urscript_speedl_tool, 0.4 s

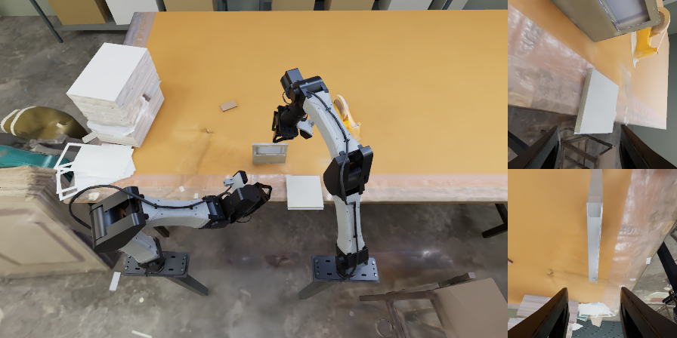R 69 758 566, -40 92 5, 2 6 -100, 45. L 25 845 387, 55 57 61, 59 -78 20, 53. Camera 950, -1 87 49, 100 1 0

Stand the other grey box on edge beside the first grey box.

speedl(in_tool([0.092, 0.040, -0.085, 0.12, 0.31, -0.16]), a=5) # right
rq_move(137) # right
speedl(in_tool([-0.110, -0.004, 0.036, -0.28, 0.13, -0.20]), a=5) # left
rq_move(120) # left
